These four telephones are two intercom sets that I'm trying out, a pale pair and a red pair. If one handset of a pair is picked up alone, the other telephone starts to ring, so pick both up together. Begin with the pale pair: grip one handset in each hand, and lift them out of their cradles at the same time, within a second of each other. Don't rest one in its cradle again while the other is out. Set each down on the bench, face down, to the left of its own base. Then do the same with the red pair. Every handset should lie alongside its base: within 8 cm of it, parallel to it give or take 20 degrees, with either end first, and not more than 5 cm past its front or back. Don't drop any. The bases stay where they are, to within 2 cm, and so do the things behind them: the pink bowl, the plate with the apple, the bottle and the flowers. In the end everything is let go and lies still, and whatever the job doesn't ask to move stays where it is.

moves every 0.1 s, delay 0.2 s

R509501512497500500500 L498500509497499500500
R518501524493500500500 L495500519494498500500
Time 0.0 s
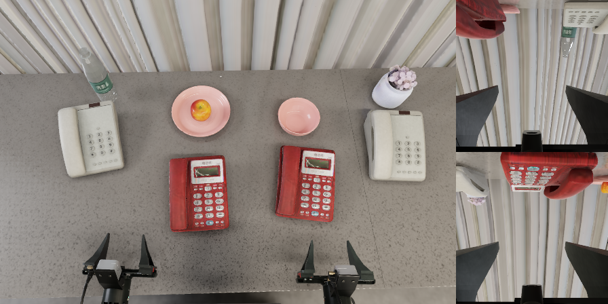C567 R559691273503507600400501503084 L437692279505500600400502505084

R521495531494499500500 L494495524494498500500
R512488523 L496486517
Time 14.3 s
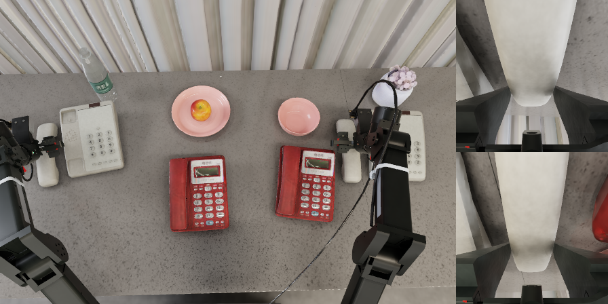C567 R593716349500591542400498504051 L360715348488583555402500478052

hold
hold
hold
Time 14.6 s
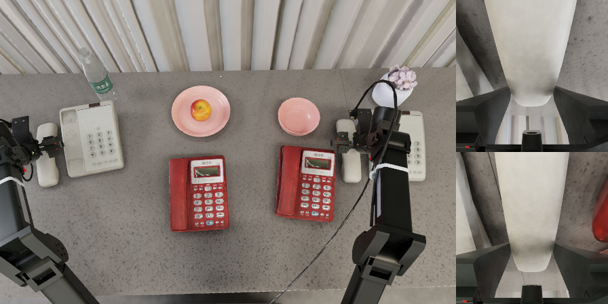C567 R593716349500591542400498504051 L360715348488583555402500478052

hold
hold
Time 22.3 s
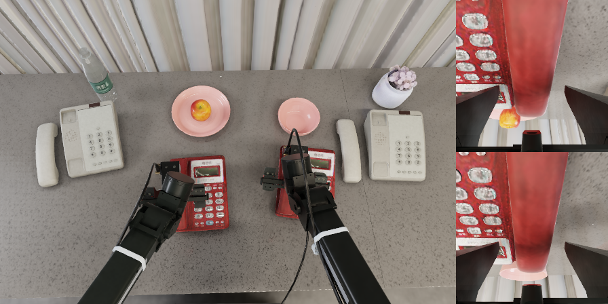C567 R543706320508585553401501513082 L464707311497585553400500495081

R500503500499500500460 L500501501500501501460
R500502500499500500460 L501499501500501500460
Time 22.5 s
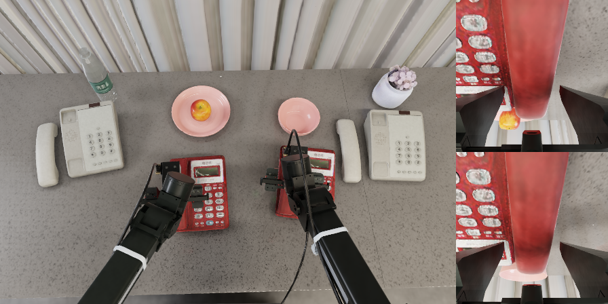C567 R543706320508585553401501513050 L464707311497585553400499495049

R500502500499500500460 L501500501500501500460
R500502499499500500460 L501500501500501500460
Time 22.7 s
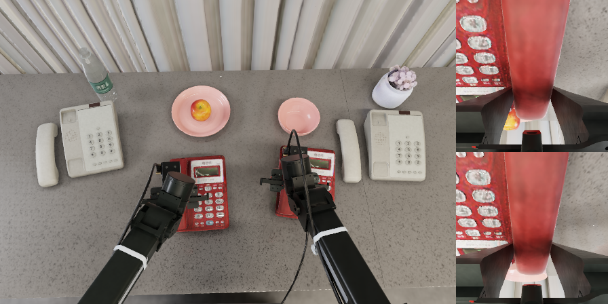C567 R543706320508585553401501513044 L464707311497585553400499495044

R500502499499500500460 L501500501500500500460
R500503499
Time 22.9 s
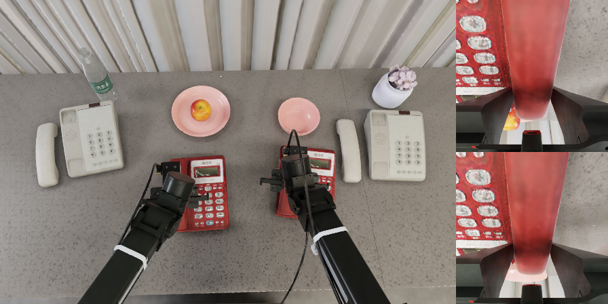C567 R543706320508585553401501513044 L464707311497585553400499495044

R500503499 L500501500
R500503499
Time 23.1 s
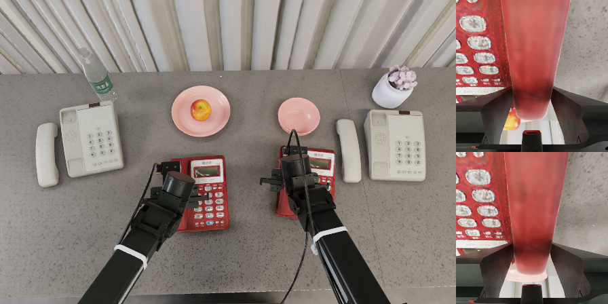C567 R543706320508585553401501513044 L464707311497585553400499495044

R500503499
R500503500
R500502500
R500502500
R500502499
R500502499
R500502499
R500502499
R500502499
R500488499 L500486500
R500474499499499501490 L500472500501501500490
R490471500498499502490 L490470500500500500490
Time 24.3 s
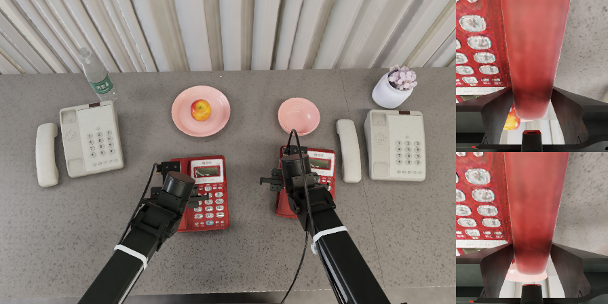C567 R543706320508585552401502513044 L465707311497585552400499495044

R481472504499499502490 L480476499499500499490
R469485505498500501490 L468491497496500500490
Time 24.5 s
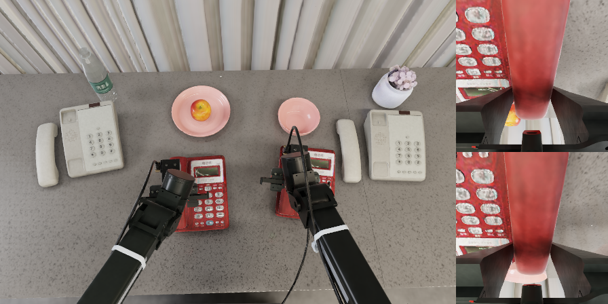C567 R542702319507587549401501512044 L464701311498584553400500495044

R464496504496500501490 L463499496494501501490
R473498503 L472501497496502501490
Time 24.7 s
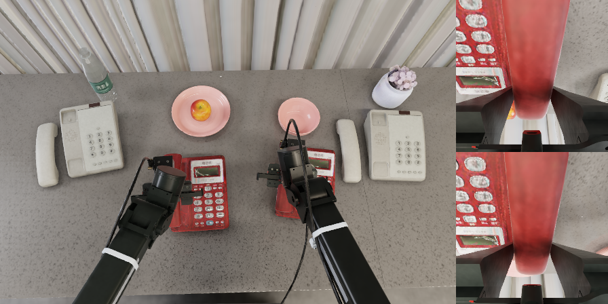C567 R536699320506588548401500511044 L458699311498586551400501494044

R479505504498501500490 L477511497495502501490
R480512505497502500490 L480518498494502500490
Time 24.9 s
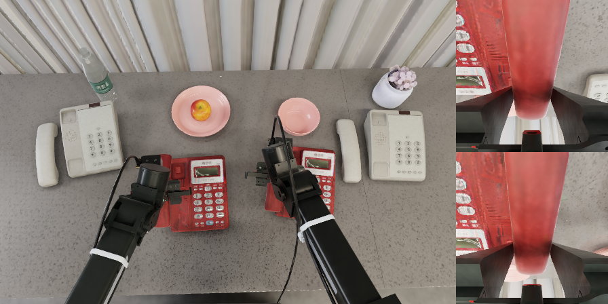C567 R529701320505590544400500510044 L451700311496587549400500493044

R484510505 L484515499496502500490
R490510502499501500490 L489515500498502500490
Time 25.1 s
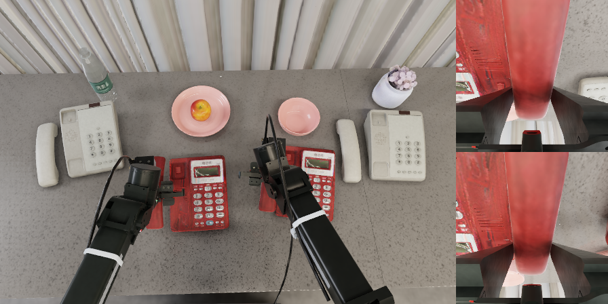C567 R526705321505591541401501511044 L448703310497589545400500494044

R494509504501501501490 L494515501499502499490
R493511505501501501490 L494516501498501500490
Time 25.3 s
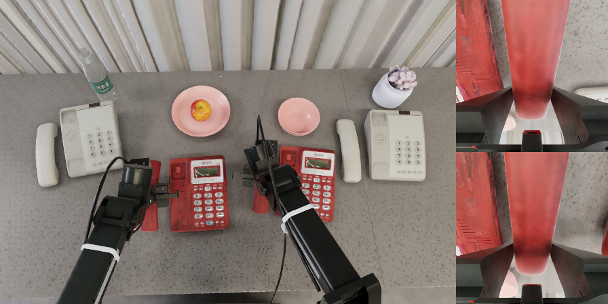C567 R524708320506592538401501511044 L445706309497590543400499494044

R493509505 L496512501
R495505504 L498509502
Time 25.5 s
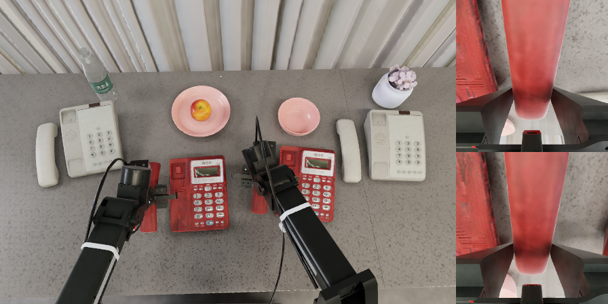C567 R523711321506593537401502512044 L444711309497591541400499494044

R497503504 L499507502
R498502504 L499506502
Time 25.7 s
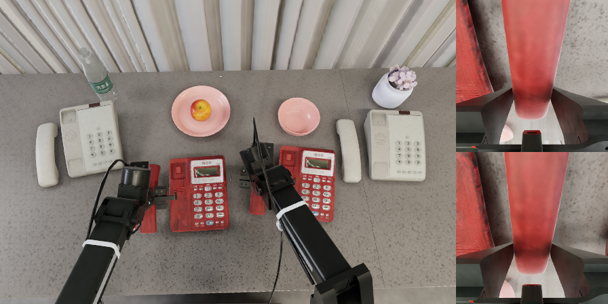C567 R522714321506593537401502512044 L444713309497591541400499495044

R498502504502500500490 L499505502
R498501504 L500505502
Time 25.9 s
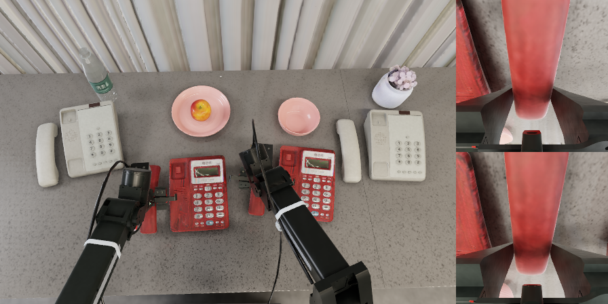C567 R522716321506593537401501512044 L444715309497591541400499495044

R498503503 L500505501
R498504502 L500504501
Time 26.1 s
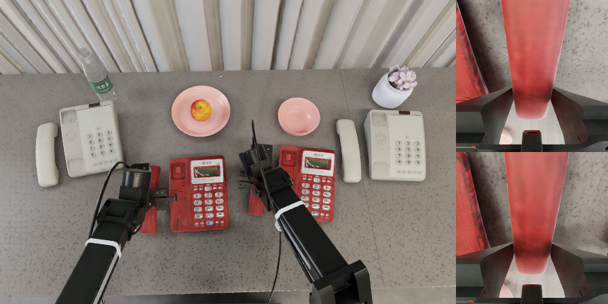C567 R522716321506592538401502512044 L443716309497591541400499494044

R498502501
R498502501
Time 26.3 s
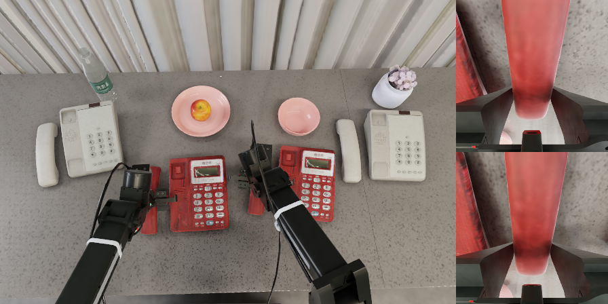C567 R522716322506592538401502512044 L443717309497591541400499495044

R498502501
R498502501
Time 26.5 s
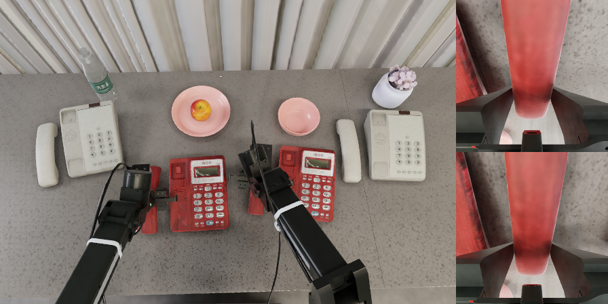C567 R522716322506592538401502512044 L443717309497591542400499495044

R498502501
R498502501
R498502501
R498502501
R498502501500499501516 L500500500499500500516
R498502501500499501516 L500500500499500500516
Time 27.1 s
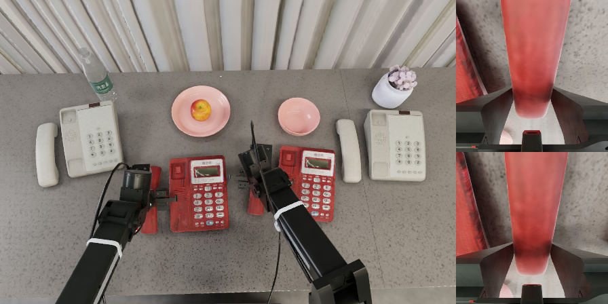C567 R522716322506592538401502512044 L444717310497591542400499495044

R498502501500500501514 L500500500499500500514
R499497502
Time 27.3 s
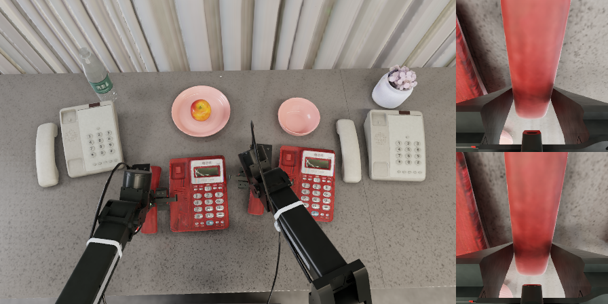C567 R522718321506593537401501512056 L443717310497591541400499495057

R500496502
R500496502
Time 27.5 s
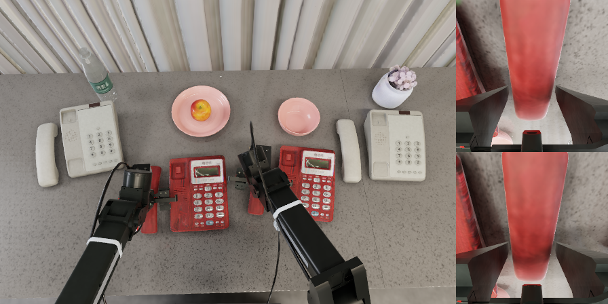C567 R522718321506593537401501512058 L443717310497591541400499495058

R500496502
R499478497502500500500 L500481496501500500500
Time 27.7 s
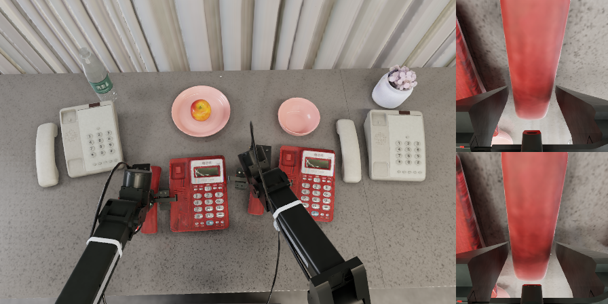C567 R522718321506593537401501512058 L443717310497591541400499495058

R499460492 L500462492
R499449487505500500512 L500450488504500500512
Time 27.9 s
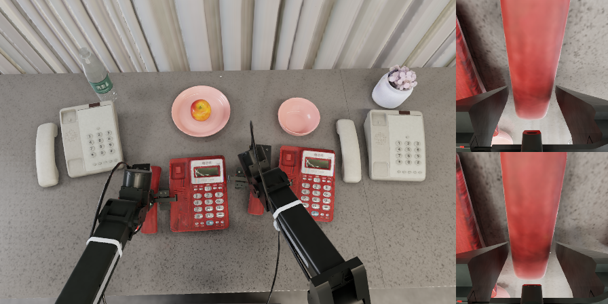C567 R522716321505592538401501512058 L443716309497591540400499495058

R500451484506500499512 L500452484506500500512
R500454481508500497521 L500455480507500500521
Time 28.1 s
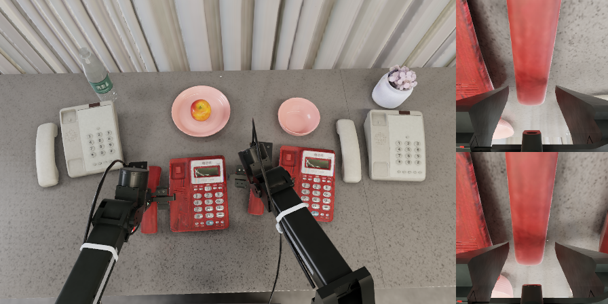C567 R521705320504591542401499512062 L443705308498590544400500495063

R500455479510501497515 L501455480509499500515
R501472486507501498509 L500472488506499501508
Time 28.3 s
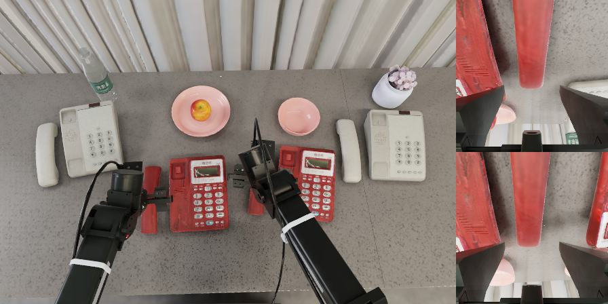C567 R521697317504589546401499511075 L444696304499587548400501496075

R503491494502501498500 L499491495
R503504498 L499502499
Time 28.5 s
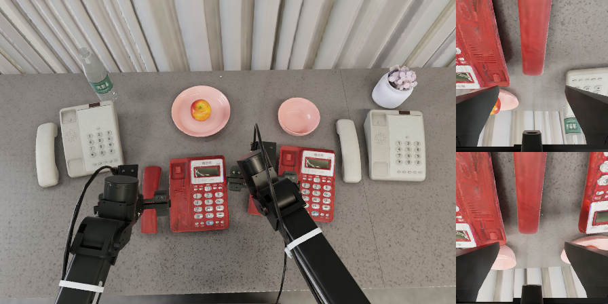C567 R520688314504585553401498511083 L444688302499584554400501496083

R502504498
R502503499
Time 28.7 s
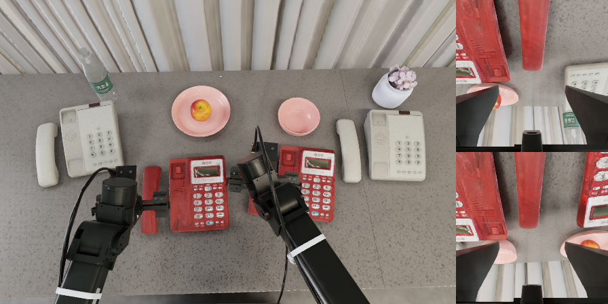C567 R520689314505585552401499511083 L444689301498585553400500496083

R502503499
R501502499
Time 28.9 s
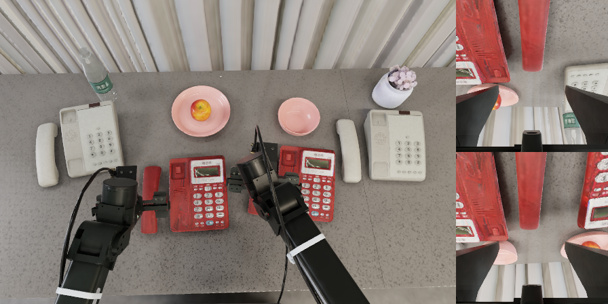C567 R520689314506585552401500511083 L444689301498585553400500496083

hold
hold
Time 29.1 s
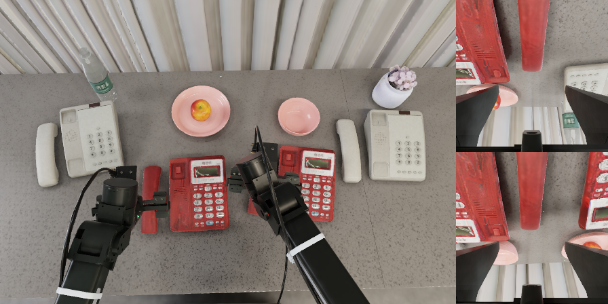C567 R521689314506585552401500512083 L444689301498585553400500496083

hold
hold
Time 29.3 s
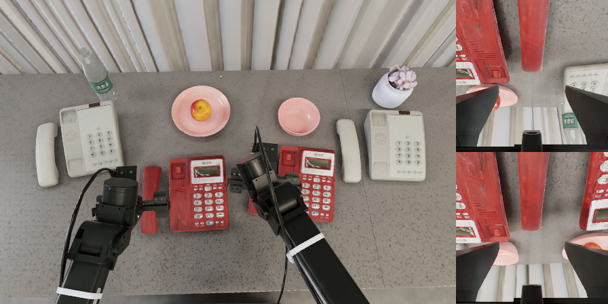C567 R521689314507585552401501512083 L444689301497585553400500496083

hold
hold
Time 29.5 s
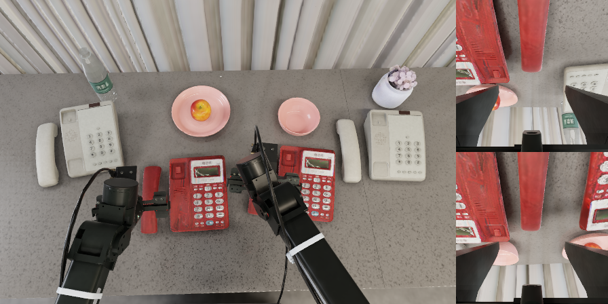C567 R521689314507585552401501512083 L444689301497585553400500496083

hold
hold
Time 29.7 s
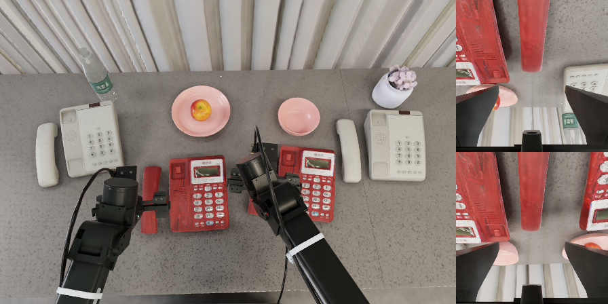C567 R521689314507585552401501512083 L444689301497585553400500496083

hold
hold
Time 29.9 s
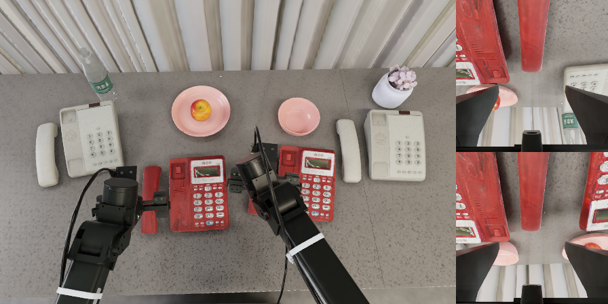C567 R521689314507585551401501512083 L444689301497585553400500496083

hold
hold
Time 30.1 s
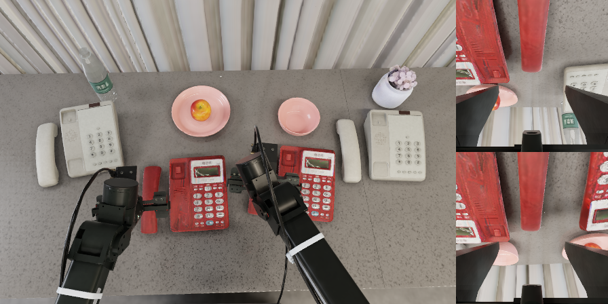C567 R521689314507585551401501512083 L444689301497585553400500496083

hold
hold
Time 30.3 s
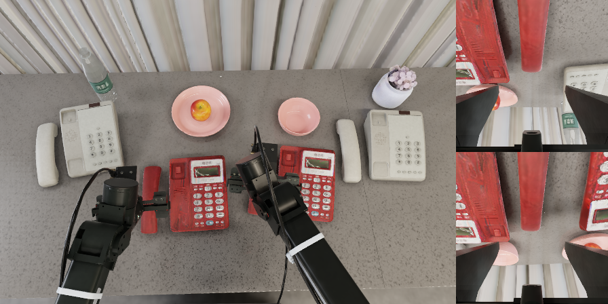C567 R521689314507585551401501512083 L444689301497585553400500496083

done
